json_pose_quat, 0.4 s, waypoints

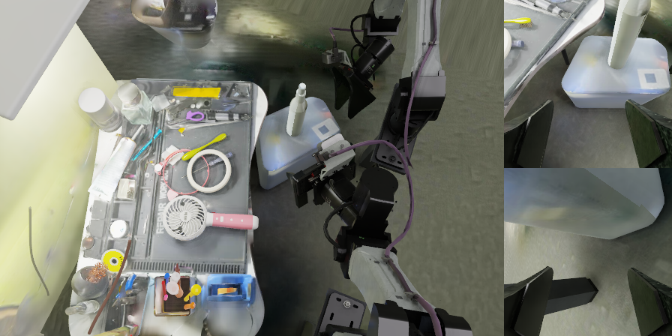R 125 -324 -135, 35 85 -39, 42 -52 -75, 83. L 170 -62 67, 75 -55 -36, -60 -80 -2, 79. Camera 189 193 814, 11 -27 -96, -93 -37 0
{"right": {"position": [0.125, -0.324, -0.135], "rotation": [0.482, -0.828, -0.097, -0.268], "gripper": 0.083}, "left": {"position": [0.170, -0.062, 0.067], "rotation": [0.170, 0.780, -0.269, 0.539], "gripper": 0.079}}

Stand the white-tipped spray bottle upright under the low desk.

{"right": {"position": [0.115, -0.302, -0.158], "rotation": [0.529, -0.798, -0.095, -0.271]}, "left": {"position": [0.167, -0.104, 0.055], "rotation": [0.199, 0.743, -0.261, 0.584], "gripper": 0.078}}
